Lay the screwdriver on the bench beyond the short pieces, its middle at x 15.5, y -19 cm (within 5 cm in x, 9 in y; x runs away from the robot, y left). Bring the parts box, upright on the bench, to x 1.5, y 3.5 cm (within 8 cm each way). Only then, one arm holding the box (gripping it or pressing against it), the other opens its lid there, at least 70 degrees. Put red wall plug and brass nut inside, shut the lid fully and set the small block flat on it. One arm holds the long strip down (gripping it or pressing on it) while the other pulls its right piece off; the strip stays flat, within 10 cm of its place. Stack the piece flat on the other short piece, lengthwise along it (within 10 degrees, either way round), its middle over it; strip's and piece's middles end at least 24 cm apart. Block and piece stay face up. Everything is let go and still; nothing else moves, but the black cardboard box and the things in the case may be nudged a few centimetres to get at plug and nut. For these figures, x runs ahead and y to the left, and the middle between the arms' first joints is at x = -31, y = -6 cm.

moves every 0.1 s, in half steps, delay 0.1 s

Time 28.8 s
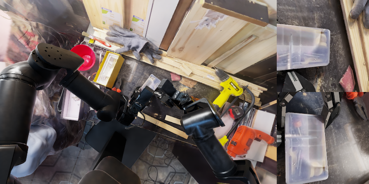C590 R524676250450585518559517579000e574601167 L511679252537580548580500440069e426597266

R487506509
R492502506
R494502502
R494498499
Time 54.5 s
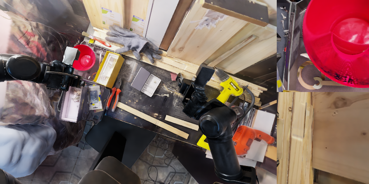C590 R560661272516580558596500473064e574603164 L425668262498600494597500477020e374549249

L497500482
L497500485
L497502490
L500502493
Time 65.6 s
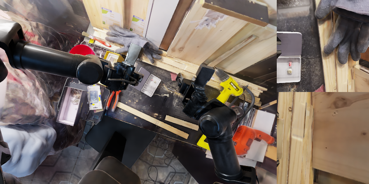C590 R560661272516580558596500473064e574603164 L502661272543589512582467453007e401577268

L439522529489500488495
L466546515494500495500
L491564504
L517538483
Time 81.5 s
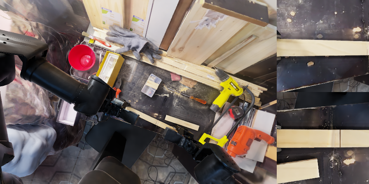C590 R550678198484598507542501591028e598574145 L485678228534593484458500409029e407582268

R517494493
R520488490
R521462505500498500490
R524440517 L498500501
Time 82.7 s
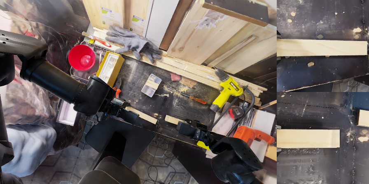C590 R563675208482598504531502595028e600567147 L485678228534593484458500409031e406582268

R501504502 L500500500500500500516
R505502504
R505500504 L494476502
R507500503 L489456505
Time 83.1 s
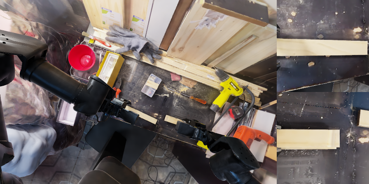C590 R563676208482598504530502595028e599569147 L484677228534593484458500409049e406582268

R507500503 L493452510
R505500504 L499472508
R505500504 L499478506
R505500504 L495476504
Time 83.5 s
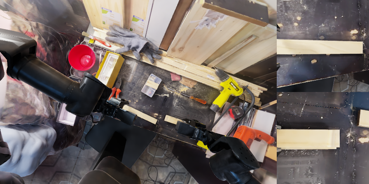C590 R563676208482598504530502595028e599569147 L482670229534593484458500409049e402577268

R504500502 L496476505
R504500502 L498480504
R504500502 L500482503
L500484503
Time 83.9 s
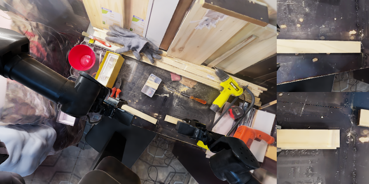C590 R563676208482598504531502595028e599569147 L481666230534593484458500409049e400575268

L500486503
L500486503
L501486504
L502490503
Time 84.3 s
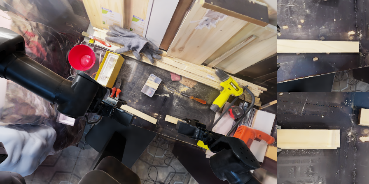C590 R563676208482598504531502595028e599569147 L480663230534593484458500409049e399573268

L502496503
hold
hold
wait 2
R500500500500500500522
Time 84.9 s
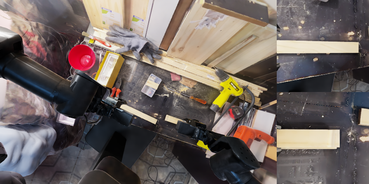C590 R563676208482598504531502595028e599569147 L480663230534593484458500409049e399573268

R500500500500500500522
R497500500500500500516
hold
R496500498
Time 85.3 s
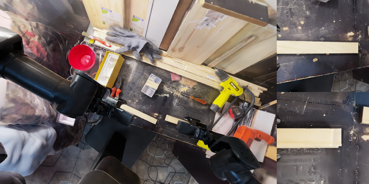C590 R564676208483598504531501595049e599569147 L480663230534593484458500409049e399573268

R496500498
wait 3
R506464498
R515430497
R524412502
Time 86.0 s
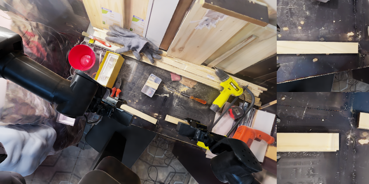C590 R563672207482598503530503595049e600567145 L480663230534593484458500409049e399573268

R525410504
R516444506
R510478507
R503496500
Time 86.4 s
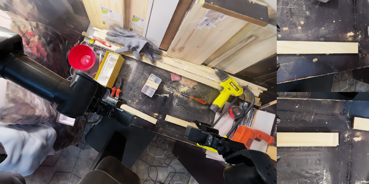C590 R567659207483598504531501595049e602560140 L480663230534593484458500409049e399573268

hold
hold
hold
hold
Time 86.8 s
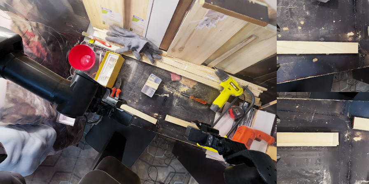C590 R567659207483598504531501595049e602559139 L480663230534593484458500409049e399573268

hold
hold
hold
hold
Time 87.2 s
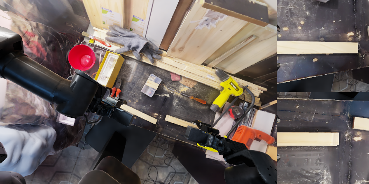C590 R567659207483598504531501595049e602559139 L480663230534593484458500409049e399573268

hold
hold
hold
hold
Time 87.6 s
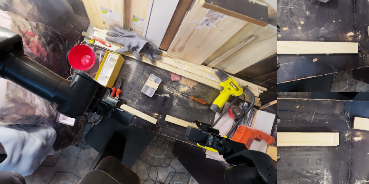C590 R567659207483598504531501595049e602559139 L480663230534593484458500409049e399573268

done
